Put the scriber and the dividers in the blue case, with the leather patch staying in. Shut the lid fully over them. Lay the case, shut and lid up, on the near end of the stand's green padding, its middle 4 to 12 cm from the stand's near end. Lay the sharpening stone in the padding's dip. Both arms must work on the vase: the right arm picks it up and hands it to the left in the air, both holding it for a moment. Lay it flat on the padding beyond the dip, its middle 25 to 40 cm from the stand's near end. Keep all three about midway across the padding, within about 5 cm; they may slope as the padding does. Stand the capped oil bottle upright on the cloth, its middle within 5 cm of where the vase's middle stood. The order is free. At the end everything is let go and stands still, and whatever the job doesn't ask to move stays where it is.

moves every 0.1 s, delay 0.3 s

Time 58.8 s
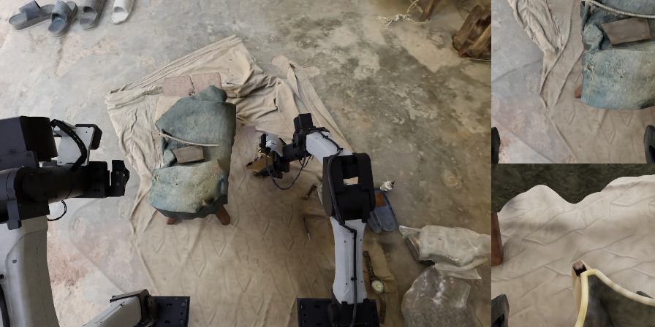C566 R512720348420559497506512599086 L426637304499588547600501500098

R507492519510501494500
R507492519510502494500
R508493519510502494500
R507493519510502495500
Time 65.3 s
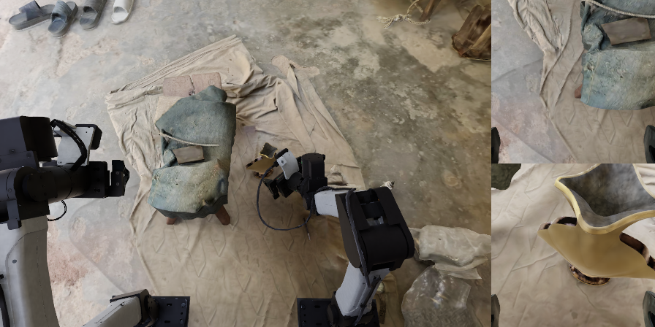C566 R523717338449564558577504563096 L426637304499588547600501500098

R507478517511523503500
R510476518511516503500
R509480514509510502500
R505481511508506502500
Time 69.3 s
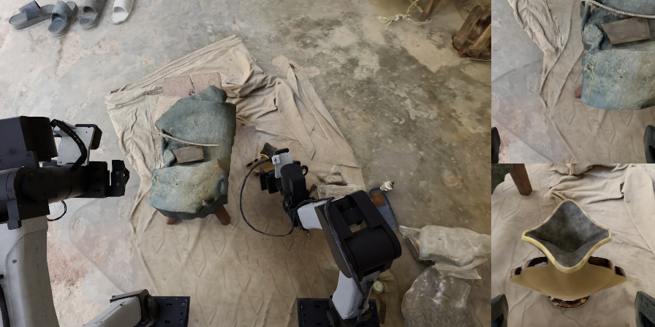C566 R522711343474553581595499531086 L426637304499588547600501500098

R500496501
R500496501
R496500510501500502500
R491506519501499504500
R490512527501499505500
R490522528499499504500
R492529522497499502500
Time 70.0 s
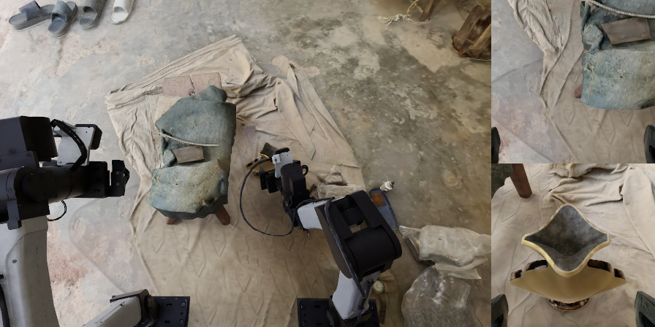C566 R522710345474552582595500530086 L426637304499588547600501500098

R492528520497499502500
R491524517498499502500
R492522514498498502500
R495517504497499500500
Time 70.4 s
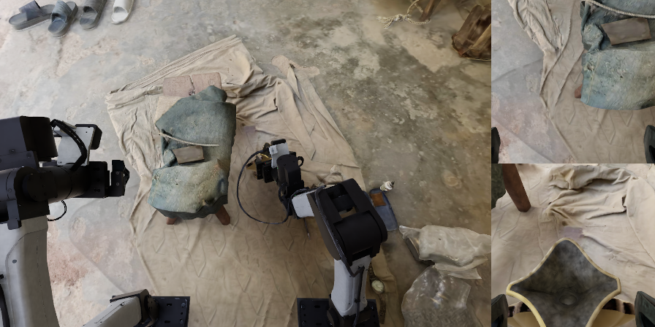C566 R519712354473549583596502529086 L426637304499588547600501500098

R497514497497499498500
R498512495497499498500
R500513495497499498500
R500513495497499498500
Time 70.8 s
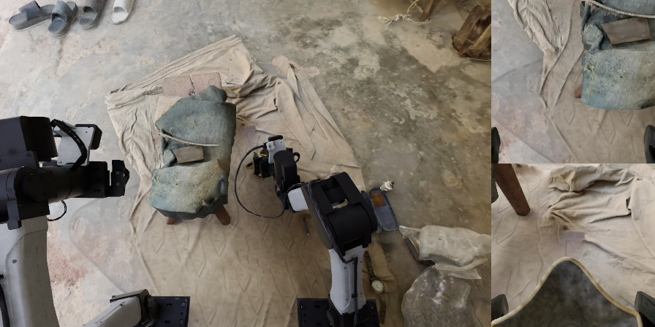C566 R518715358473548583596503529086 L426637304499588547600501500098

R500513495497499498500
R499513495497499498500
R500513495497499498500
R500512495497499498500
R500513495497499498500
R500512495497499498500
R500512495497499498500
R500512495497499498500
R500512495497499498500
R500512495497499498500
R500512495497499499500
R500512496497499499500
R500511496497499499500
R499510497
R499509497
R499508497
R499509497
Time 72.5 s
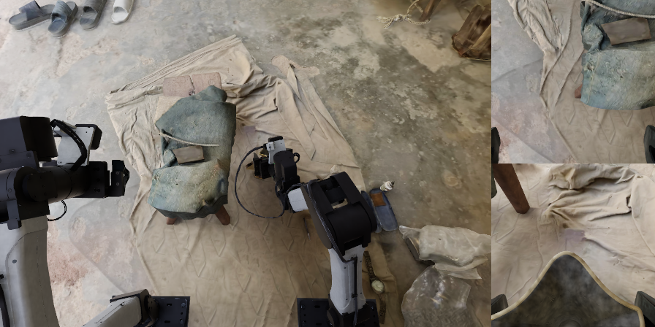C566 R518716358473549583596503529086 L426637304499588547600501500098

R499508497
R499508497
R499508497
R499511496
R498512496
R498511496
R498508497
R498505498
R498504498
R498504498
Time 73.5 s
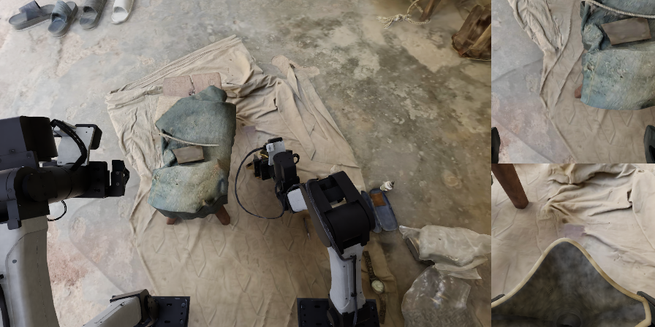C566 R518718357473550582596503529086 L426637304499588547600501500098

R498504498
R498504498
R498504498
R498503498
R498502498
hold
R498499501
R498498501
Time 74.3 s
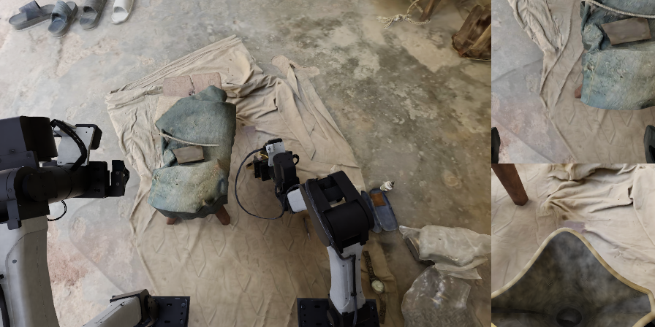C566 R518719356473551582596503529086 L426637304499588547600501500098

R499498501
R499498501
R499498501
R499498501
R499498501
R499498501
R499491503
R499485504
R499485504
R499485504
R499486505
R499489504
R499491503
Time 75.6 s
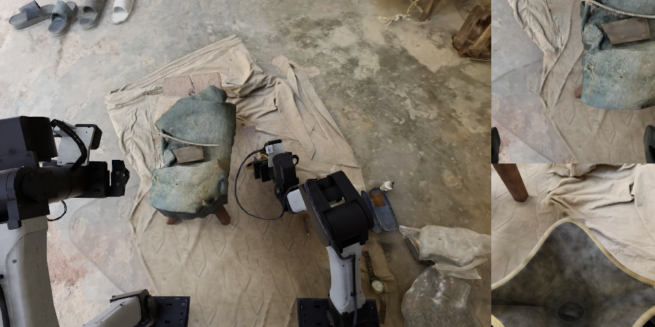C566 R518720356473552581595503530086 L426637304499588547600501500098

R499490503
R499490504
R499490504
R499490504
R499490504
R499490504
R499490504
R499491503
R499491503
R499491503
R499491503
R499491503
R499492503
R499495502
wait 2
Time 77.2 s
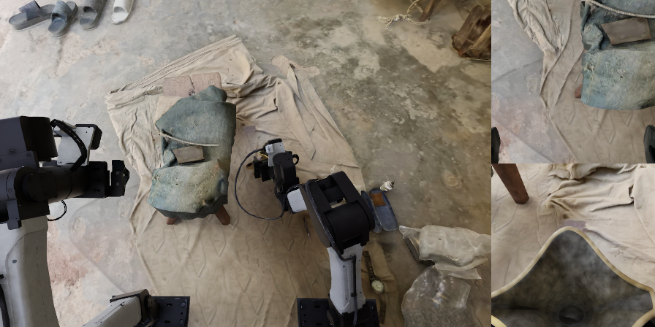C566 R518718356473551582595503530086 L426637304499588547600501500098

R500501500500500500460
R500501500500500500460
R500500501500500500465
R499500500500500501479
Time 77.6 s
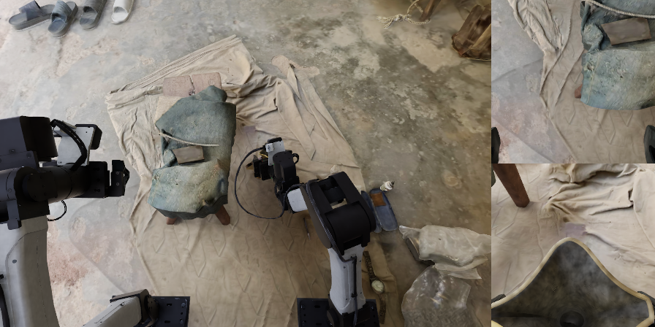C566 R518717357473551582595503530077 L426637304499588547600501500098

R499500500500500501480
R499500500500500501480
hold
hold
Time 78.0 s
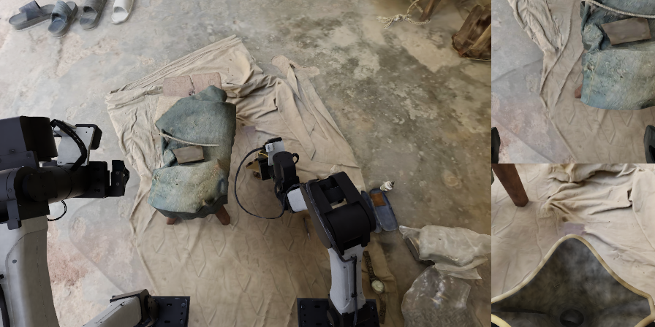C566 R518717357474551582596502530053 L426637304499588547600501500098

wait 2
R499493500
R499485500
R499485500
R499486501
R499486503503500501490
R499485504504500501490
R499485504504500501490
R499485505504500501490
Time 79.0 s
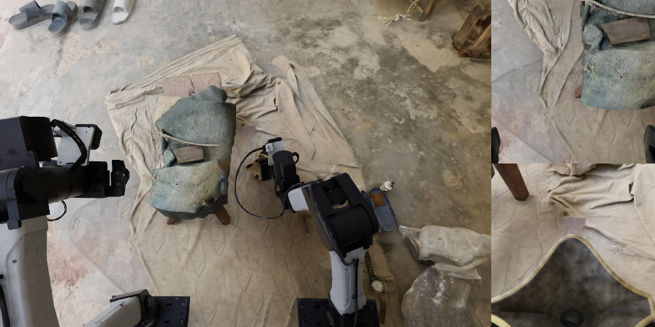C566 R518718356474554580595502530053 L426637304499588547600501500098

R499485505505500501490
R499485505505500501490
R499485505505500501490
R499485505505500501490
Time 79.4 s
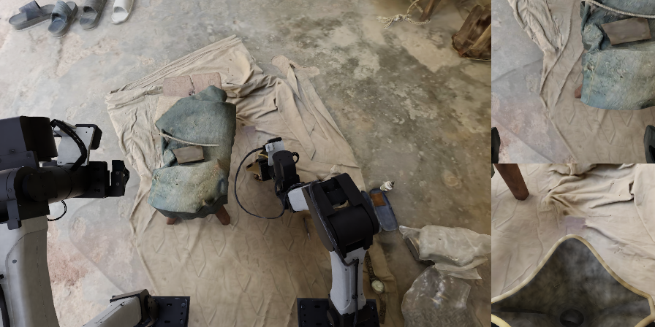C566 R518718355474555580595502530053 L426637304499588547600501500098

R499485505505500501490
R499485505505500501490
R499485505505500501490
R501475504505500501490
R504464503505500502490
R509445502505501502490
R512428504507501502490
R517416502505503506490
R523414499501505509490
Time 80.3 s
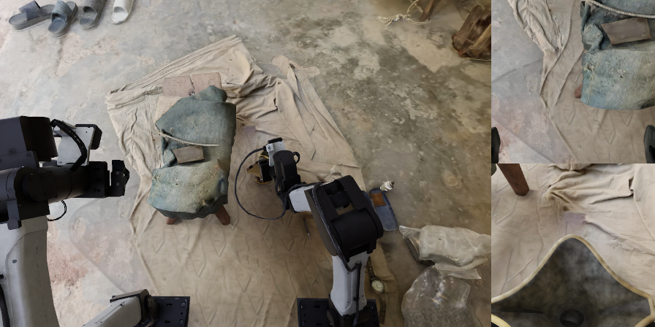C566 R519715353474557578595502530053 L426637304499588547600501500098

R524428494491510516490
R521442492483515523490
R514453492477517528490
R510459489474518531490
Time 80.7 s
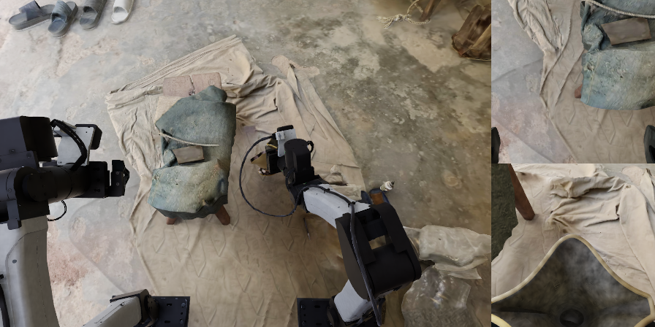C566 R524692351473555579596507527053 L426637304499588547600501500098

R508461488474519533490
R508460487474520534490
R506458487474521534490 L510501503500503502500
R504455488474521535490 L520502505500507504500
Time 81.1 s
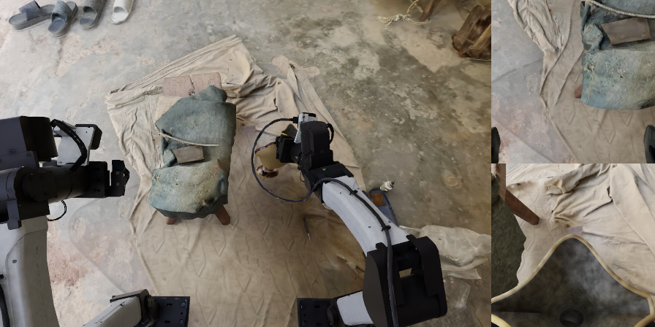C566 R529678348473565571594532506053 L426637304499588547600501500098

R500453487474520536490 L536503510500515509500
R497454485474520537490 L543505513500521513500
R492456483472519537490 L545505515501526517500
R488459482471519537490 L543506517501528520500
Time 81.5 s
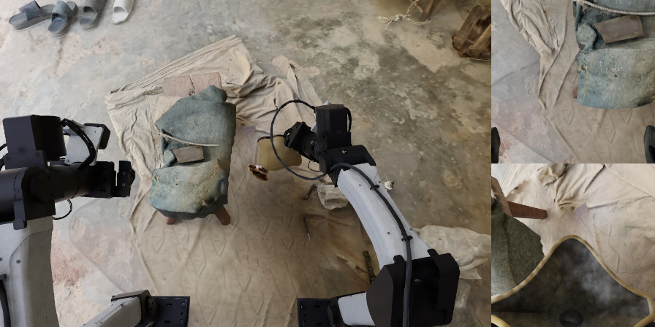C566 R533667345468573560580555475053 L431637305501588547600503493098

R478460483470518537490 L539503518502530522495
R471463485469517538490 L538499518502532523495
R469480490470515532490 L537492518504533523495
R471495492472513526490 L538489517504534523500
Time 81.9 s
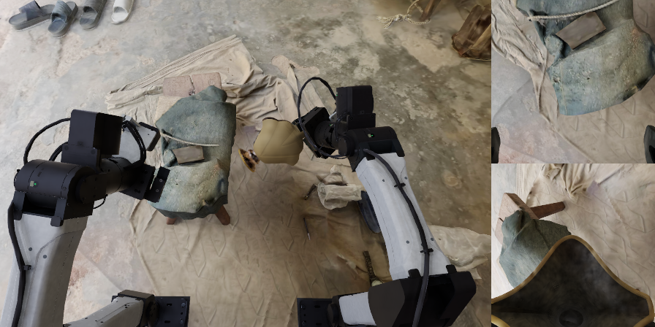C566 R534651341459573554553567448053 L448639308503589546591516462097

R481517495475510516490 L540491515503535524500
R491532497477507508490 L541493513502536525500
R498536500480505504490 L547497514501535525500
R502536502483505502490 L551498514501535525500
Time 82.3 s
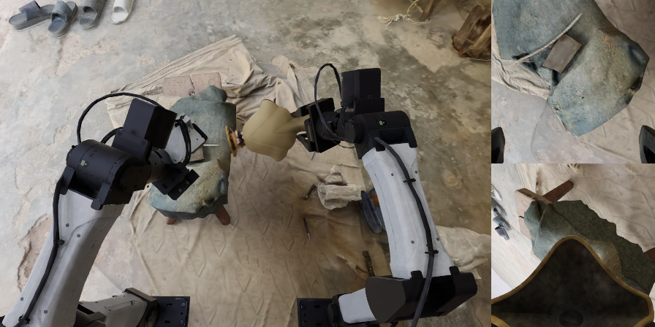C566 R529643339451573547526564428053 L464638313502588548567534434092

R501525502488503502490 L551503516500525519500
R499516502492502503490 L548508515500516514500
R496511501494501504490 L532515513499507510500
R495510501494500504490 L519520511499502507500
